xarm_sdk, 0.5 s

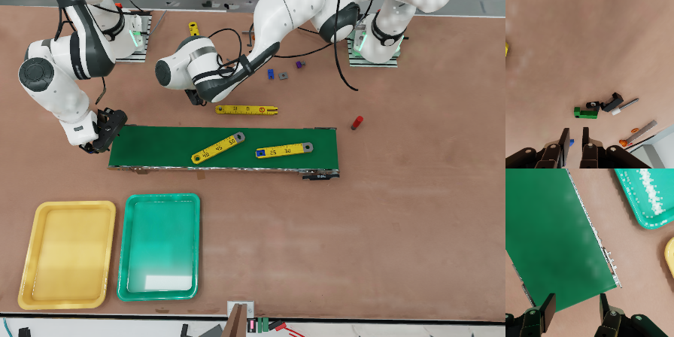R 489 -420 163, 0 1 -100, 90 -43 -1, 53. L 187 -65 72, -49 45 -74, -83 -51 23, 19. Camera 865 19 1036, -32 1 -95, -1 100 1
right.set_servo_cartesian([489.5, -419.7, 162.6, -179.6, -0.2, 64.7])
right.set_gripper_position(504)
left.set_servo_cartesian([186.7, -65.3, 72.3, 162.6, 38.7, -69.2])
left.set_gripper_position(179)

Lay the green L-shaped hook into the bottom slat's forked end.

right.set_servo_cartesian([489.4, -419.7, 162.7, -179.6, -0.2, 64.7])
right.set_gripper_position(505)
left.set_servo_cartesian([185.9, -56.7, 57.7, 159.3, 38.1, -72.0])
left.set_gripper_position(181)
